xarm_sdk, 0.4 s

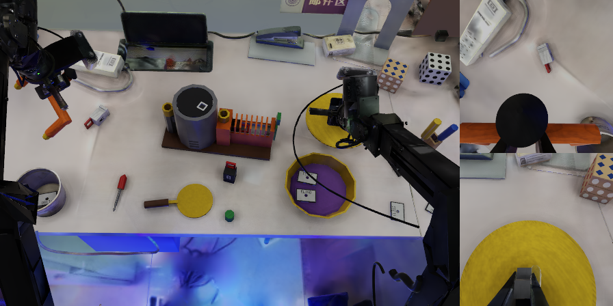R 502 -270 92, 68 -11 -72, -15 -99 2, 12. L 494 341 198, 33 4 -95, -80 -52 -30, 19. Camera -11 8 840, 47 -2 -88, -2 -100 1
right.set_servo_cartesian([501.5, -269.6, 91.9, 178.7, -43.7, -7.5])
right.set_gripper_position(116)
left.set_servo_cartesian([494.0, 341.1, 198.5, -162.6, -8.0, -59.6])
left.set_gripper_position(183)

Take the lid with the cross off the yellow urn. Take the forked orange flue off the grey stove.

right.set_servo_cartesian([508.0, -261.8, 83.8, 179.3, -44.9, -8.5])
right.set_gripper_position(0)
left.set_servo_cartesian([489.5, 387.5, 165.2, -165.6, 2.2, -67.0])
left.set_gripper_position(0)
